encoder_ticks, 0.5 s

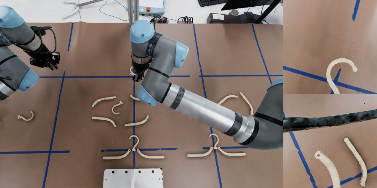R joints 38 -36 77 -95 115 -185, 540 -46 116, 0 0 -100, -91 41 0, 11. L joints -57 -117 -85 -98 -127 -60, 607 390 109, 0 0 -100, 26 -96 0, 17. Camera 190 -22 798, 36 -3 -93, -3 -100 2
2481,1643,2925,972,3361,-59,11,1404,712,1081,932,606,1364,17

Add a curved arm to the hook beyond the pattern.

2465,1695,2830,1020,3350,-119,0,1418,713,1118,887,613,1350,0
